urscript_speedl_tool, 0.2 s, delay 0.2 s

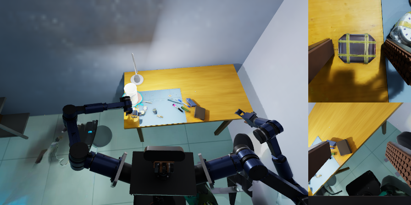R 547 992 456, 1 84 54, 73 36 -58, 75. L -193 1319 630, 0 94 33, 100 1 -3, 69. Camera 1332, -1 87 50, 100 2 0

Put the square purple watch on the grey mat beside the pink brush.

speedl(in_tool([0.000, 0.000, 0.000, 0.00, 0.00, 0.00]), a=5) # right
rq_move(0) # right
speedl(in_tool([0.000, 0.000, 0.000, 0.00, 0.00, 0.00]), a=5) # left
rq_move(79) # left
